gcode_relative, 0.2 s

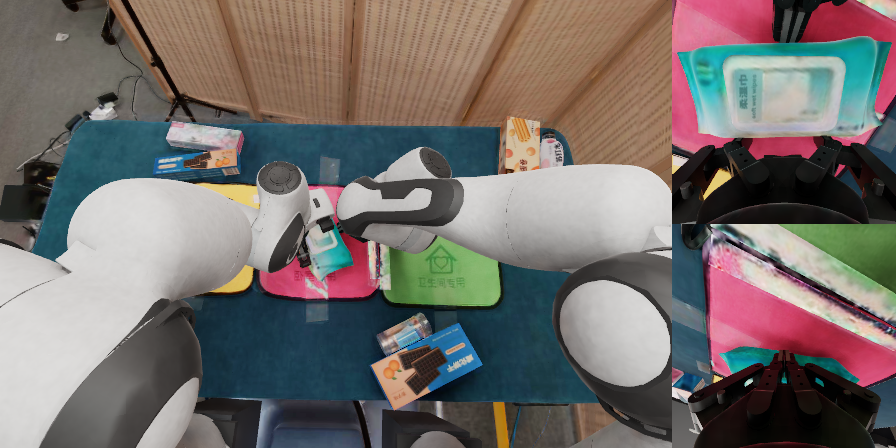R 499 -30 37, -4 46 -89, -88 -44 -18, 1. L 451 80 20, -2 1 -100, -89 -45 1, 85. Camera 183 -29 860, 36 2 -93, 6 -100 0

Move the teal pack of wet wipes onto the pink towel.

T1 G91 G1 X0.2 Y-1.7 Z-4.3 A0.0 B0.0 C0.0 S0.0
T2 G91 G1 X0.8 Y-1.5 Z-4.2
